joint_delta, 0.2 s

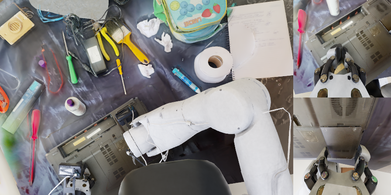R joints 21 -98 -50 -101 81 40 10, 257 1 48, 1 -2 -100, 39 -92 3, 88. L joints 146 -95 -93 -129 95 -15 -13, 207 224 59, 76 -14 -63, -18 -98 0, 0. Camera 193 15 1286, 17 -3 -99, -15 -99 0

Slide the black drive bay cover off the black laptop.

R498498500502501500499500 L498500500504502500496500
